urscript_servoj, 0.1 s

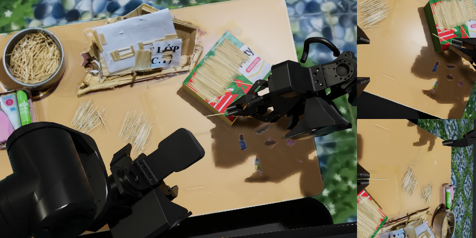R joints -5 -31 36 -68 -1 -16 58, 329 -105 86, -1 82 -57, 100 1 0, 0. L joints -22 42 -68 -126 56 70 22, 226 46 129, 16 -34 -93, -91 -42 0, 44. Camera 154 28 1013, 19 -3 -98, -16 -99 0
servoj([-0.0903, -0.5395, 0.6325, -1.1911, -0.0142, -0.2821, 1.0109]) # right
rq_move(255) # right
servoj([-0.3819, 0.7402, -1.1930, -2.2001, 0.9840, 1.2238, 0.3772]) # left
rq_move(148) # left

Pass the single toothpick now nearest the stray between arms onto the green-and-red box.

servoj([-0.0729, -0.5431, 0.5940, -1.1624, -0.0377, -0.2765, 0.9616]) # right
servoj([-0.3727, 0.7736, -1.1778, -2.2376, 1.0058, 1.2335, 0.3882]) # left
rq_move(146) # left
